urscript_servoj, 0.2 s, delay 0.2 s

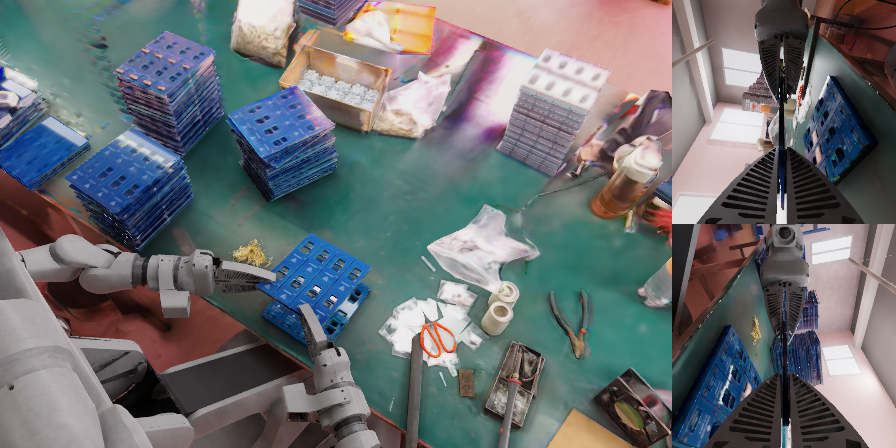R joints -88 -46 -30 -79 -76 50 -36, 376 -25 102, 34 93 -11, 16 5 99, 8. L joints 123 20 -3 -98 85 -38 27, 366 83 97, 75 -65 -9, -16 -4 -99, 7. Camera 105 -446 1089, 37 45 -81, 77 -64 0
servoj([-1.5306, -0.7980, -0.5161, -1.3794, -1.3264, 0.8712, -0.6346]) # right
rq_move(238) # right
servoj([2.1505, 0.3438, -0.0570, -1.7071, 1.4788, -0.6687, 0.4750]) # left
rq_move(240) # left

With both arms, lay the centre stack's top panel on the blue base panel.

servoj([-1.4909, -0.7880, -0.5599, -1.2703, -1.3881, 0.8975, -0.7195]) # right
rq_move(255) # right
servoj([2.1122, 0.3200, -0.0083, -1.6187, 1.5170, -0.6515, 0.5133]) # left
rq_move(255) # left
